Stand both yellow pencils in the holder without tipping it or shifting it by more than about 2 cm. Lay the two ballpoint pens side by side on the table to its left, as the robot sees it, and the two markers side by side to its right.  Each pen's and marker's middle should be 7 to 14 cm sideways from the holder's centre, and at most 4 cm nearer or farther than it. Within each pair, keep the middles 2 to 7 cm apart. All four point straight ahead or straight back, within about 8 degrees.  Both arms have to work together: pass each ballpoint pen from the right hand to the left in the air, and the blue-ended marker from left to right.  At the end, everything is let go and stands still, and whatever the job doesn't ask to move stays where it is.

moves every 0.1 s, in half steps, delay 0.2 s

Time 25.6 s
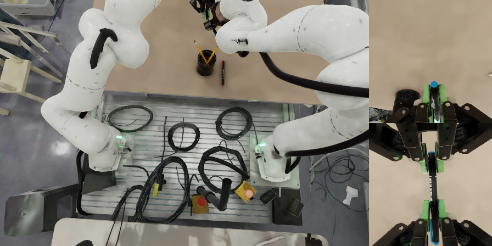C577 R535724409483593533589500545009e602615299 L529724422517593466589500545009e451654346

L497488504500500500523
L493476508500500500521
L470460507500500500513
L450456504498500501505
R515496499500506500490 L416464488
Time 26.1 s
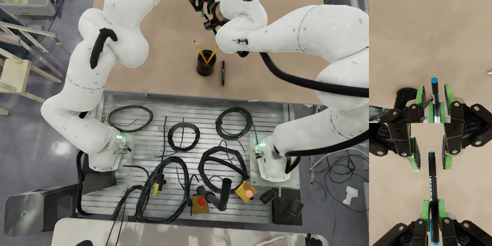C577 R535724409483593533589500545009e602615298 L527720424517593467589500545033e448650345

R530492497502514499490 L398476476
R569482485504526500490 L389488467
R595478474504536500490 L392490468
R605486454504536500491 L425496479
R591496442503534501490 L455500488
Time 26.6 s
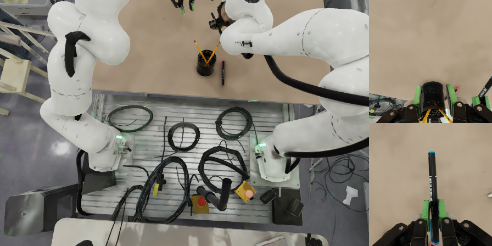C577 R548721407489592537596500528009e603613290 L502712419517592466589501545033e438635337

R562516421503526501490 L486502496
R544526408501520502491 L497502499
R510544392499516503490
R496550388498514501490
R481554390498514501491
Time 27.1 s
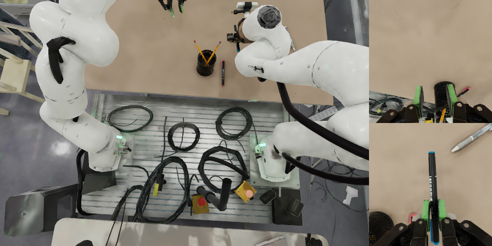C577 R563725389497592539600500507009e604612270 L496712417517592466589500545033e434630333

R480554397498514501491
R484550420500510500491
R489548442500508500491
R495540473
R495534491
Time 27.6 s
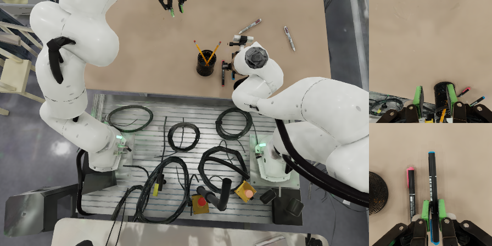C577 R560740363502593537600499496009e602614257 L496712417517593466589500545033e434630333

R496522502
R497514499
R497506499
R499506498
R498504501500502500514
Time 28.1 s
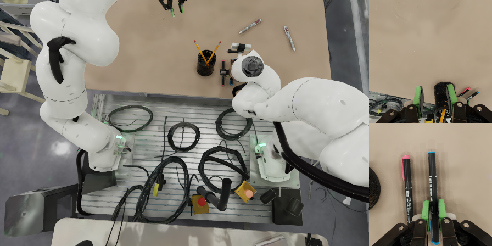C577 R559746361502593537600500495009e599614260 L496712417517593466589500545033e434630333

R497504499500502500514
R497502499501500502514
R498500501501500502506
hold
hold
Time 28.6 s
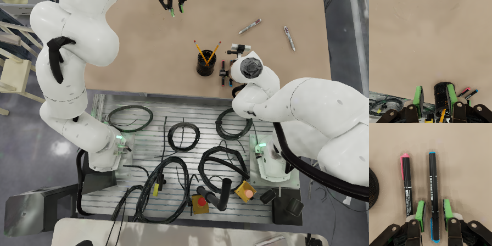C577 R559747361502593538600500494023e599614260 L496712417517593466589500545033e434630333

hold
R500488500
R501474497
R509460509494504501500
R512454518488510504500
R525466555479520511508
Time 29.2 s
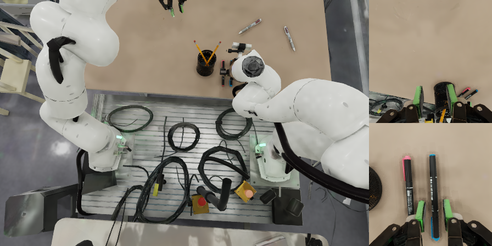C577 R560742361502593537600500493023e601614262 L496712417517593466589500545033e434630333

R536482578472528515508
R546498605467530518507
R546498614467532518500
R544496615467532518500
R543494613468530517500
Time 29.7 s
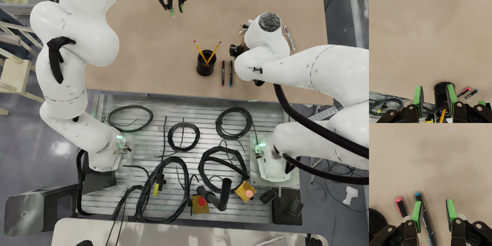C577 R571738383496599513594508466032e606613279 L496712417517593466589500545033e434630333

R544494615469530519500
R544494615468530520500
R542494616468532520500
R541492619467532518500
R537492605468530517500
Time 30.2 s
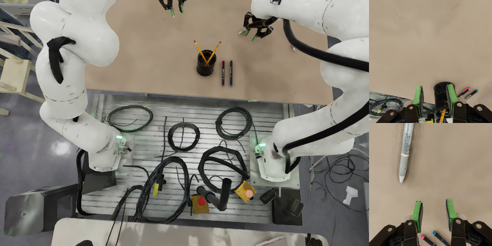C577 R583738409482598491579509440032e611619310 L496712417517593466589500545033e434630333

R533490594469530519500
R518492563476524515500
R509494541483516511500
R494492515493506504500
R494490506
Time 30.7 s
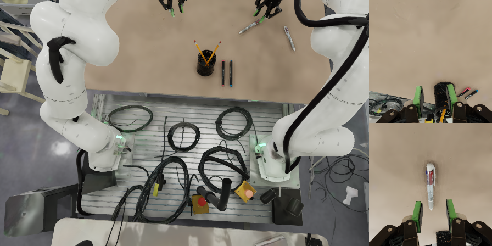C577 R593738432463589474560501420032e619636336 L496712417517593466589500545033e434630333

R497494499
R497498499
R497498499
R495498498
R497498499
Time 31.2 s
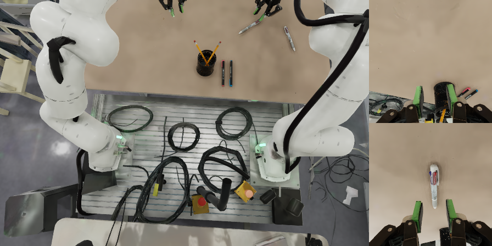C577 R593737433462588472558500419032e619639338 L496712417517593466589500545033e434630333

hold
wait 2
R495506496
R492516493
R488528491
R486530492500502500500
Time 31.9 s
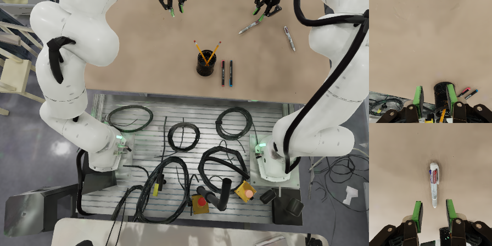C577 R592738432462588472559500419032e619638338 L496712417517593466589500545033e434630333

R486524492
R494512497
R494510497
R494510497
R493516495
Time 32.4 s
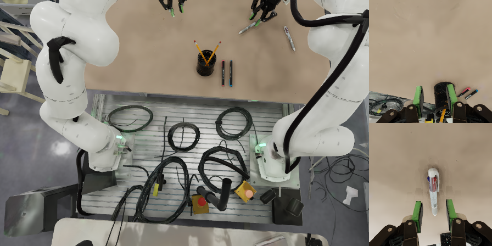C577 R589744430462588472558499418032e618638338 L496712417517593466589500545033e434630333

R492514498
R495510498
R495508498
R493510499
R496508500501500502468
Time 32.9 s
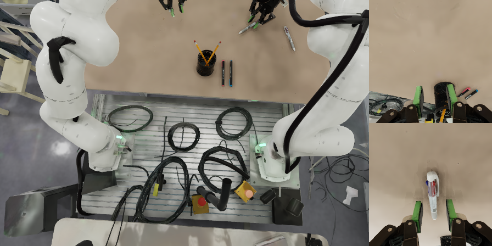C577 R588746429462588472558499418032e618638338 L496712417517593466589500545033e434630333

R496506502501500502468
R499502503500500500471
R498500501500500500480
R498500501500500500490
R501502502500500500490
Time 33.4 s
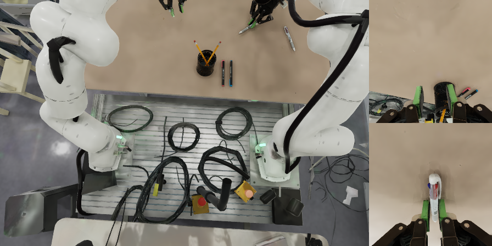C577 R587747429462588473558500418010e618638338 L496712417517593466589500545033e434629332

R501502502500500500490
R498490501 L505502497507506501500
R497480499 L512502496515512499500
R487456498500498500490 L525506491530522500500
R478442498500496500490 L527508487538528500500
R451444497499488498490 L533510485545532499500
R433458493499482498490 L533512485545534499500
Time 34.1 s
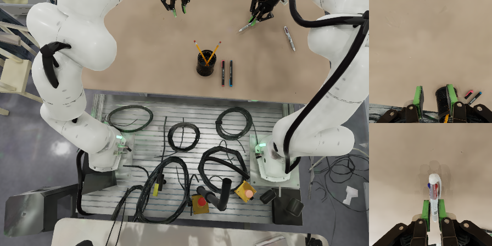C577 R585740429461588473559501419009e616637337 L501713416513597481595493530033e433625326

R408470493499478498490 L530512488545534499500
R399474493500478500490 L535512488545534499500
R391474496499478498490 L533510489545534499500
R389474497499478498490 L531510486546534500500
R391474496499476498490 L532508487545534499500
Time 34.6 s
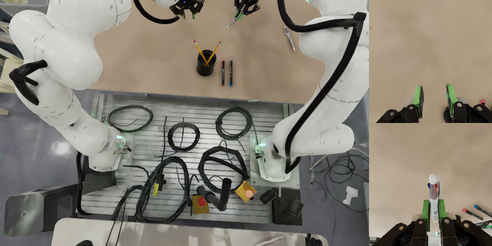C577 R560731427468588466573500432009e608639338 L511715414514597518599487493033e430618313

R393474496499476498491 L532508487545532499500
R407478496499478498491 L530508488543532499500
R418480499500480500491 L532506487543532499500
R451486502498486501490 L523504492530522497500
R473490501499490498491 L513504495521514498500
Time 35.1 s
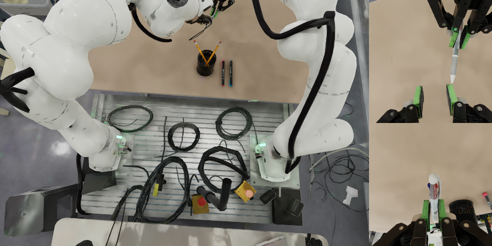C577 R533725425476588460586500449009e597647343 L520716411525584548591497458033e427616309

R494496501 L504502500509506500500
R497498499
hold
hold
hold
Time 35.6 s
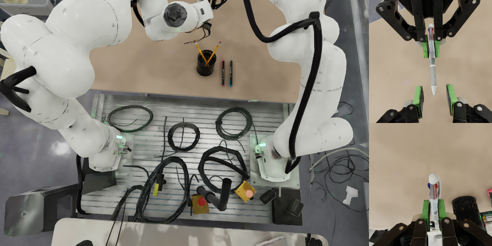C577 R530724425478588458588500453009e593653345 L522717410529579554588500453033e428616309

hold
L502504504
L504508507
L508516514
L511520517
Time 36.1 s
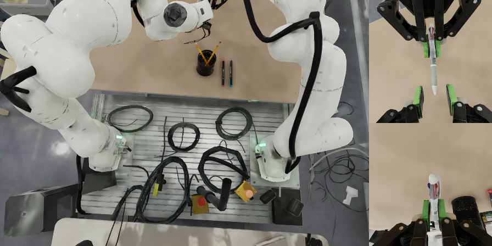C577 R530724425478588458588499453009e594653345 L522717411528579554588500453033e428617310

L509516516502502499500
L507512512
L506508511
L506512511
L507510510
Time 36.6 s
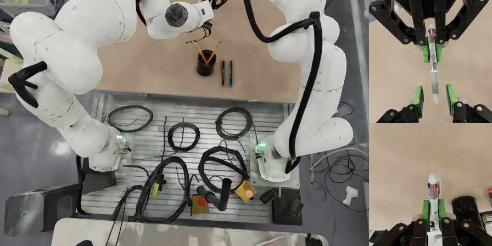C577 R530724425478588458588499453009e594652345 L523721414529579554588500452033e431619313

L505510509
L505508509
L503506505500500500468
L504502503500500500468
L503498501500500500470
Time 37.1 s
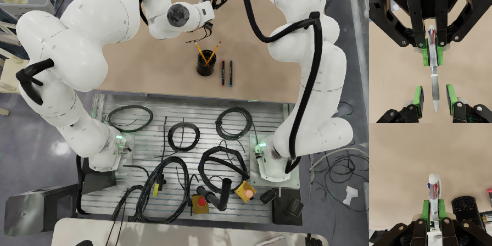C577 R530724425478588458588499453009e594652345 L524724415529579554588500452032e433620314

L502500499500500500478
L500500500500500500487
L500500500500500500490
L500500500500500500490
R500498500500500500523 L500500500500500500490
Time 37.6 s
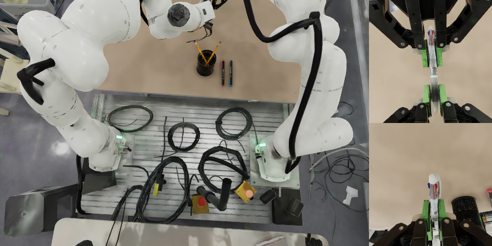C577 R530724425478588458588499453009e594652345 L525724416529579554588500452010e434620315

R500498500500500500523
R505490504500500500523
R507484510500500500514
R524474514498496501505 L489496497
R537472514498494501500 L478494494
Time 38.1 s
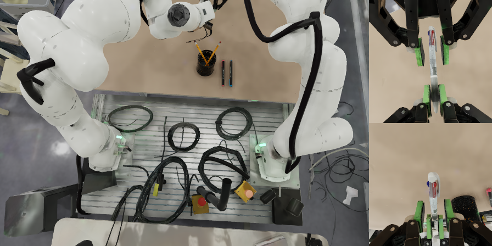C577 R531723426478588459588499453029e594652345 L525724416529579554588500452010e433620314

R567486509500488500500 L445484478500496500490
R585500502501482502500 L421476468500494500490
R606516490500478500500 L402474449500492500490
R618522486500478500500 L400478438500492500490
R621526484500476500500 L421498422500488500490
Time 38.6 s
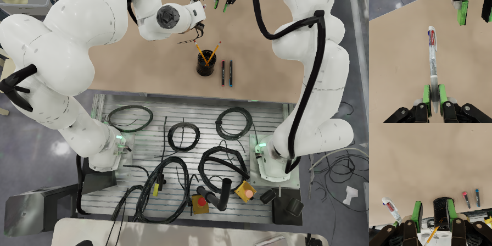C577 R550720427483588456594500465032e599651346 L510719410527579555590500456010e423616307

R618528486500476500500 L440508414500486500490
R619528488500476500500 L477530403500480500490
R620526487503478501500 L495540398500476500490
R620524487503478501500 L519552396503474501490
R621526484500476500500 L529556398502474499490
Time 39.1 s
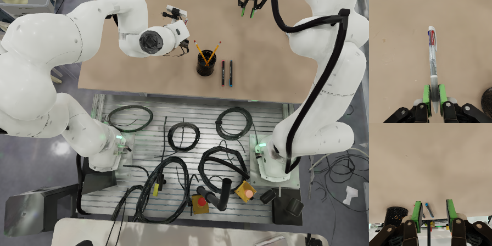C577 R582727424493588453599500486032e609643342 L497724387518579558595500470010e411612294

R619528488500476500500 L534558407502476499490
R620528490500476500500 L532560417500476500490
R619524488502476499500 L525552441500480500490
R614524488502478499500 L520546457500486500490
R595522490502478499500 L508536482500492500490
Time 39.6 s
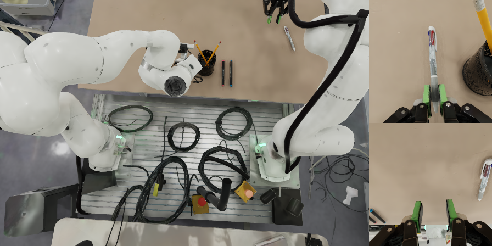C577 R612732421503588452600500506032e616639338 L504737365506579561599500490010e417612292

R582518492500478500500 L503530494
R550510496500484500500 L503518501
R529506498501490502500 L502512499
R510502501 L502508499
L504506498
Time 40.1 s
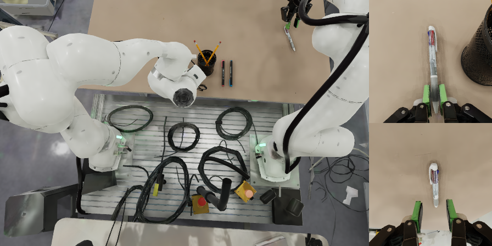C577 R633737418511588454597501524032e621637336 L506745361503579562600501495010e424613296

L504506498499500498514
L504504498499500498513
L500502500500502500513
L500502500498500501506
hold
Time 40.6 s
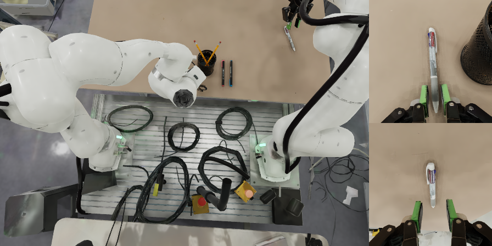C577 R634737418511588454597501525032e621637336 L506746361503579562600500495020e425614297

hold
hold
hold
R500508496
R501516490500502500500
R504528482
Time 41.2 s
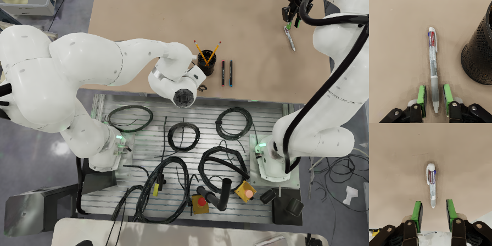C577 R633737418511588454597501525032e621637336 L506746361503579561600500495023e425614297

R503528480500504500500
R501524481
R500510491
R501508493
R501508493
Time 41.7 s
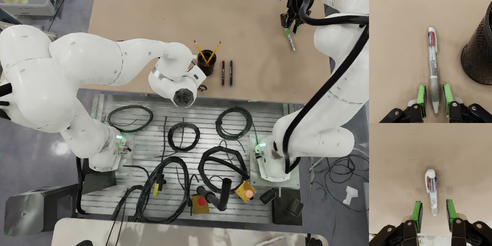C577 R634744414511588454597500523032e622636335 L506746361503579561600500495023e425614297

R501514488
R501512490
R501506493
R502506495
R501508493
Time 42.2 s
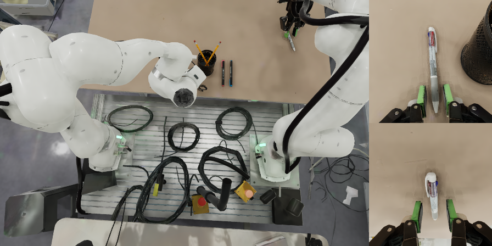C577 R634746413511588454597500523032e622636335 L506746361503579561600500495023e425614297

R502508495500502500468
R501502497500502500468
R500498500500500500470
R499498498500500500480
R499498498500500500489
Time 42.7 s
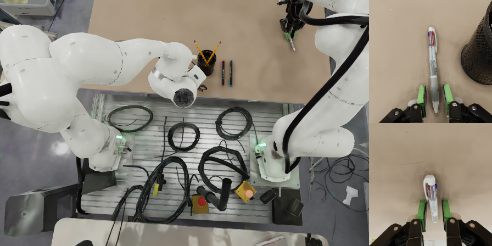C577 R635748412511588454598500522011e622636335 L506746361503579561600500495023e425614297

R499498498500500500490
R499500498500500500490
R499500498500500500490
hold
hold
hold
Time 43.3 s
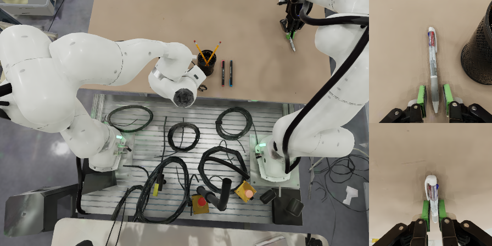C577 R635747412511588454598500522010e622636335 L506746361503579561600500495023e425613296

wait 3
R498488501 L501488497
R498476501 L500476496
R483454502500502500490 L501442497502506499500
R470444503500506500490 L500420500502510499500
R438452507498512501490 L505398518500516500509
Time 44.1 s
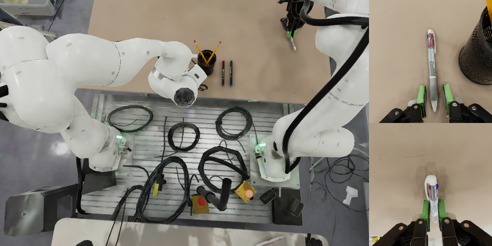C577 R634744412511588454598500522010e621635334 L507743361503579561600500494023e422613295

R419466510498518501490 L508394532498522501509
R394480514498522501490 L515396549497526499508
R382482516500522500490 L515400553499528498500
R374484516500522500490 L519418565500526500500
R375484518500522500490 L521432573498526501500
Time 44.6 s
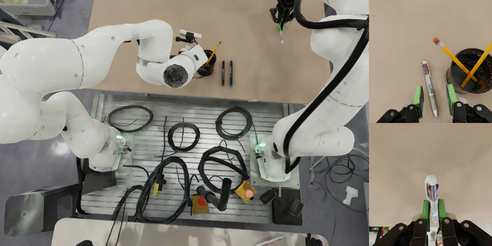C577 R613734414503588453600500507010e616634333 L510716368515579560597500476032e408612287

R378484518498522501490 L528468585498522501500
R378484518498522501490 L531492595499518498500
R375484518498522501490 L534526600500512500500
R375484518500522500490 L534540604500508500500
R376482519500522500490 L530548593500506500500
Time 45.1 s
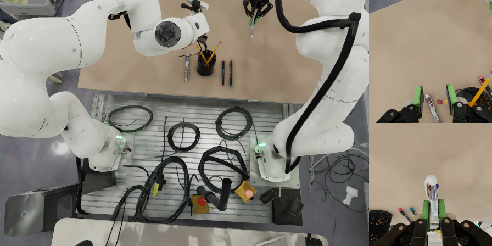C577 R577730419493588454599500485010e607639338 L516706392526579555590500457032e413612295

R376484519498524501490 L527548579499506498500
R378484518498524501490 L516530550
R382486518498522501490 L510516531502504499500
R397486515499520498490 L503502510
R412488514499520498490
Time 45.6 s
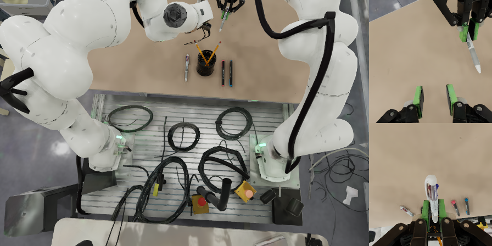C577 R544726423483588456593500464010e598646342 L522717410528579554588501453032e427616308

R447492511498516501490
R469494506499510503490
R493498504
R496500502
hold
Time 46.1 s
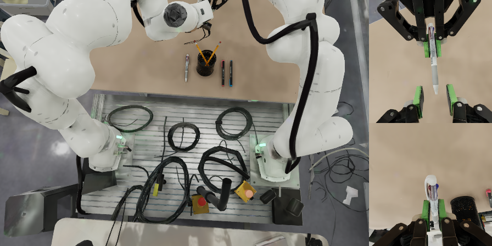C577 R530724425478588458588500453010e592652345 L522717410529579554588501452032e428617309

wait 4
L502506504
L505510509
L510516515
L512518518
L510516515
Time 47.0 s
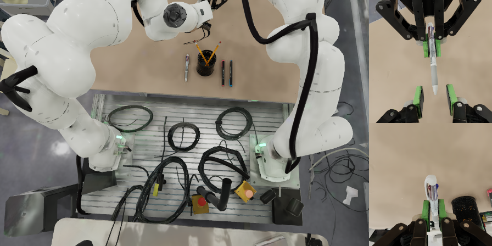C577 R530724425478588458588500453010e592652345 L522718411529579554588500452032e428617310

L507512512
L505510513
L507510512
L506510511
L505508509
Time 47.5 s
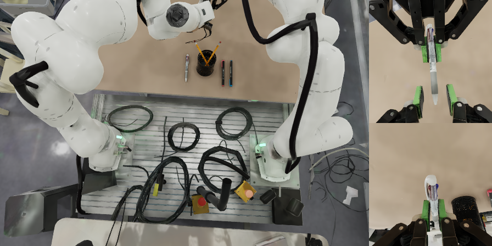C577 R530724425478588458588500453010e592652345 L524722414529579554588500452032e432619313

L505508509
L504506507500498500468
L503504505500498500468
L502500504500500500470
L501500502500500500478
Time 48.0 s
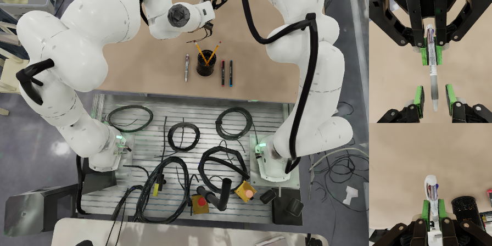C577 R530724425478588458588500453010e592652345 L525723415529579554588500453022e433620314

L501500502500500500487
L501500502500500500490
L501500502500500500490
R500500500500500500522 L501500502500500500490
R500498500500500500522
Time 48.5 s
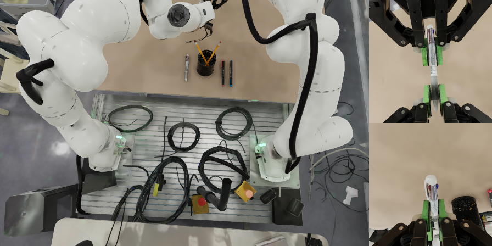C577 R530724425478588458588500453010e592652345 L525723415529579554588500453010e433620314

R504488503500500500522
R508480507499500498514
R529468507499500498505 L489498497500498500490
R543462504 L477496495500494500490
R564468488 L440488482500490500490
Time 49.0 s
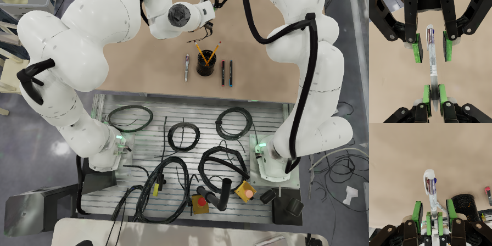C577 R532720426478588458588499453032e594651344 L524723416529579554589500453010e432619313

R574478473 L415482473501486502490
R557494471 L396484454500482500490
R537498480 L394490444500482500490
R511502492 L412506422501484502490
R504504498 L427514412501482502490
